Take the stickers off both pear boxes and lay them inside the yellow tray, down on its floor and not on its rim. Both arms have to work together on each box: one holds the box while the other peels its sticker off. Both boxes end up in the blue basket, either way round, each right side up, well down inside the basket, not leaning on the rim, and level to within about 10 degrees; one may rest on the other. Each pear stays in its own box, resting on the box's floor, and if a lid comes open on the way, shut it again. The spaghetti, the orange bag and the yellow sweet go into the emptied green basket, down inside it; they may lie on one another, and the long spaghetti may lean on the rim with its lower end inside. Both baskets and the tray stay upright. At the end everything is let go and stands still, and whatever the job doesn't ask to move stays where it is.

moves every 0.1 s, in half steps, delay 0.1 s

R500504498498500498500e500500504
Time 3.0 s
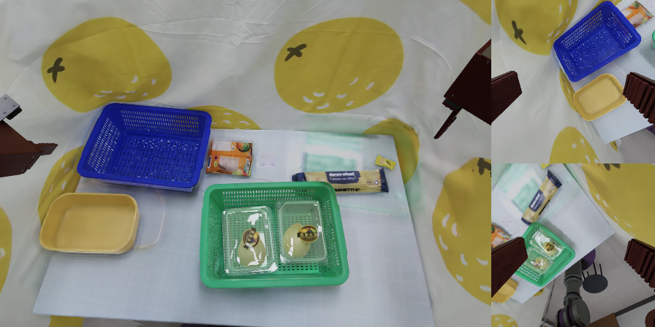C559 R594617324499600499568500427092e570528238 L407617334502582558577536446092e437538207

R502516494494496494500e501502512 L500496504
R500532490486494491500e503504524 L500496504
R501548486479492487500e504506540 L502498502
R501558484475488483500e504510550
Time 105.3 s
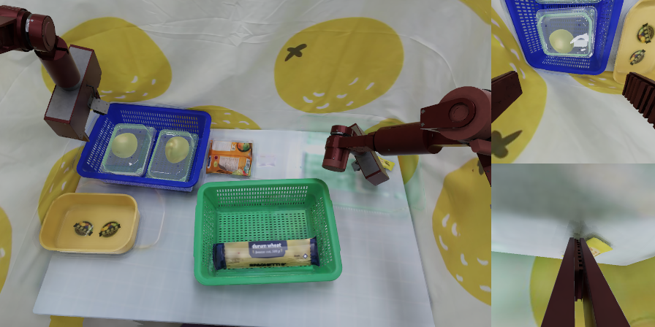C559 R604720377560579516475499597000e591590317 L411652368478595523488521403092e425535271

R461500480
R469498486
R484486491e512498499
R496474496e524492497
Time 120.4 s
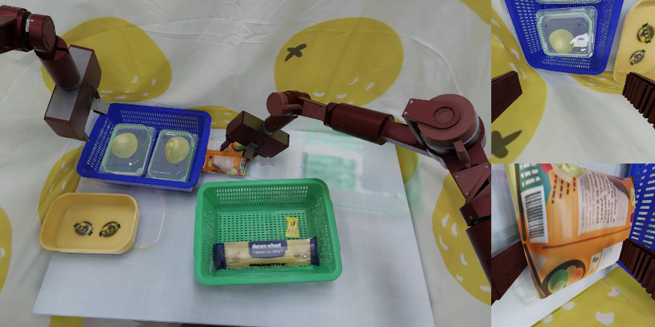C559 R492716387443582506418443508081e584607320 L411652368478595523488521403092e425535271

R486498503501504516500
R494490500500502510495
R500482500500500506495
R498472500500500508500
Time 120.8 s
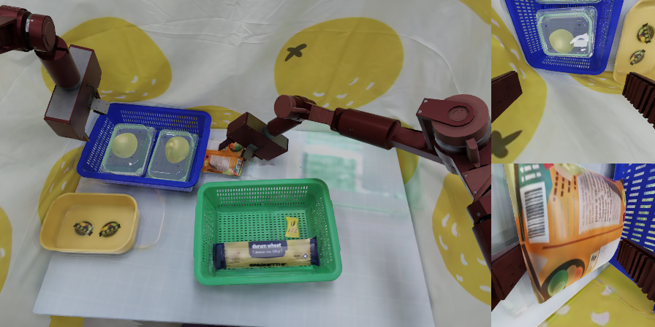C559 R490715387436576507425435510076e589610321 L411652368478595523488521403092e425535271

R494462502501500512500
R492458500503500514500
R490458502503500514500
R488462503501500512500
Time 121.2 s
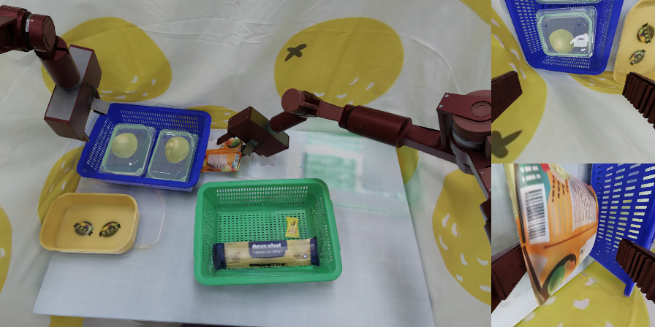C559 R488707387429570508430429508076e594609321 L411652368478595523488521403092e425535271

R486464503500500510500
R486492503500500506495
R486520501500500502495
R484536501500500500491
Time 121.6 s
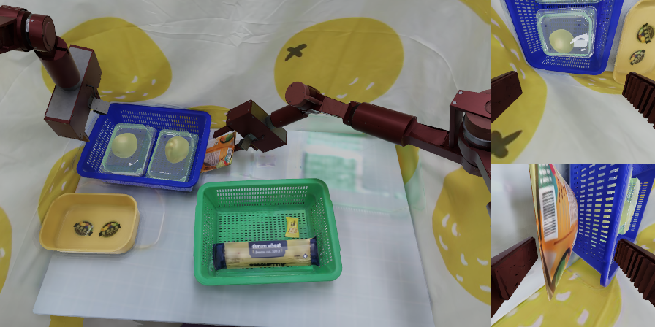C559 R485702388425565509435424508072e596610321 L411652368478595523488521403092e425535271

R480540501500500500491
R482536501500500500491
R488526499500500500491
R496516500500500500491
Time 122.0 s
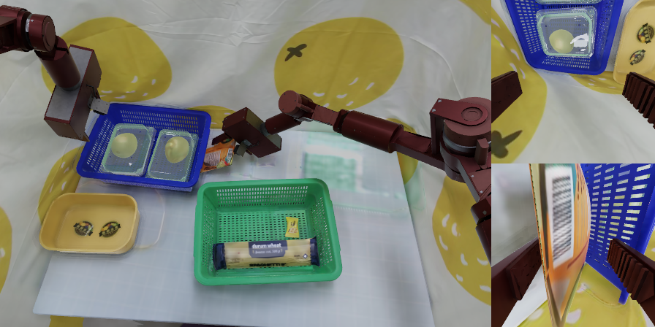C559 R482710388425565509435424508057e593615321 L411652368478595523488521403092e425535271

R502506500500500500495
R502502500500500500491
R502502500500500500491
R500500500500500500491
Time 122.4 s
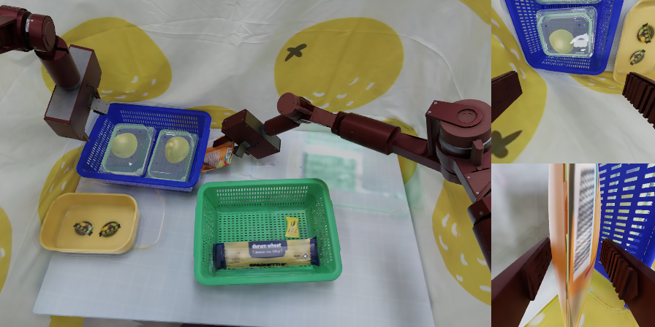C559 R482711388425565509435424508044e592617321 L411652368478595523488521403092e425535271

R500500500500500500491
R500500500500500500491
R500500500500500500491
R500500500500500500491
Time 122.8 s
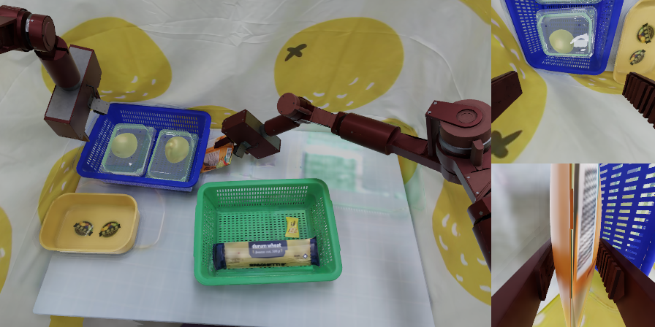C559 R482711388425566509435424508033e592617321 L411652368478595523488521403092e425535271

R500500500500500500491
R500500500500500500495
R500500500500500500495
R500500500500500500495
